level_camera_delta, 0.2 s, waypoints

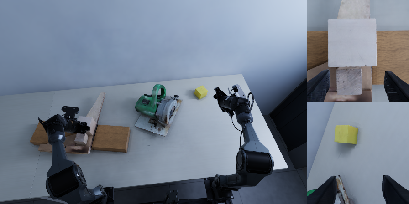R 341 831 554, -7 80 60, 51 55 -66, 57. L -396 858 413, 4 93 36, 99 0 -11, 71. Camera 1053, -1 83 55, 100 2 0

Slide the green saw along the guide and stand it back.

R455493534501500517499 L533495544507505497498
